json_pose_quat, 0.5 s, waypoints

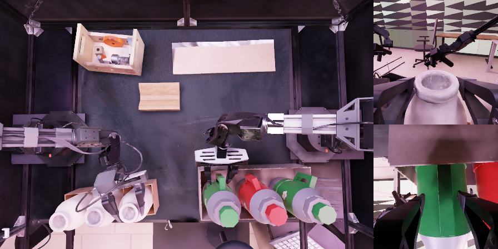R -140 -98 147, -76 1 -64, 1 -100 -2, 43. L -220 160 219, -96 -26 0, -26 96 2, 57. Camera -13 -3 857, 7 0 -100, -2 -100 0
{"right": {"position": [-0.140, -0.098, 0.147], "rotation": [0.006, -0.907, -0.007, 0.421], "gripper": 0.043}, "left": {"position": [-0.220, 0.160, 0.219], "rotation": [0.700, 0.100, -0.702, 0.088], "gripper": 0.057}}

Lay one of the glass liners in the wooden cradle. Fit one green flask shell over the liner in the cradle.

{"right": {"position": [-0.145, -0.102, 0.139], "rotation": [-0.005, -0.907, -0.007, 0.422], "gripper": 0.042}, "left": {"position": [-0.219, 0.160, 0.218], "rotation": [0.699, 0.099, -0.702, 0.090]}}
